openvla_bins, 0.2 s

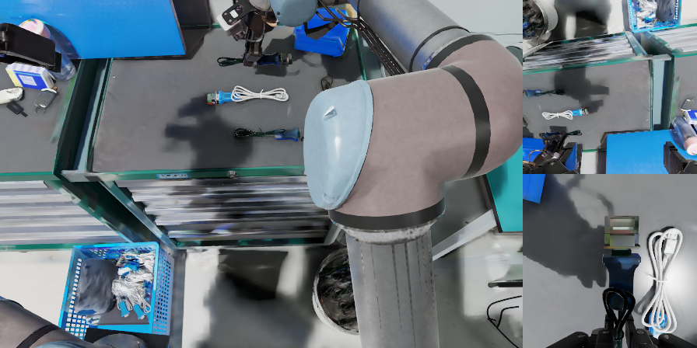R -33 -286 895, -23 46 86, 4 89 -46, 14. L -299 -142 453, 10 -5 99, -99 -9 9, 88. Camera 751, -4 -44 -90

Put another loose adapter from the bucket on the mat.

101 127 132 129 126 131 0 128 128 128 128 128 128 255
